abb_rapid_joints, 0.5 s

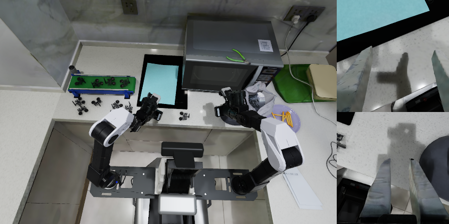R joints 17 98 -51 2 1 0, 358 -212 158, 62 20 -75, 30 -95 -1, 23. L joints -34 116 -42 -33 3 -7, 371 110 89, 67 -35 -65, -46 -89 -1, 65. Camera -105 49 970, 46 0 -89, 3 -100 2
T_ROB_R: MoveAbsJ [16.8,98.5,-50.5,1.7,0.7,0.0], vmax, fine, tool0;
T_ROB_R: g_MoveTo 23.1;
T_ROB_L: MoveAbsJ [-33.9,115.7,-41.8,-32.9,2.5,-7.0], vmax, fine, tool0;
T_ROB_L: g_MoveTo 64.6;

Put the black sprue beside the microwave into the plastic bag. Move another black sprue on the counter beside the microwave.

T_ROB_R: MoveAbsJ [26.2,104.6,-46.9,-7.4,0.1,0.7], vmax, fine, tool0;
T_ROB_R: g_MoveTo 24.4;
T_ROB_L: MoveAbsJ [-22.3,113.8,-33.4,-39.5,0.8,-5.0], vmax, fine, tool0;
T_ROB_L: g_MoveTo 64.8;
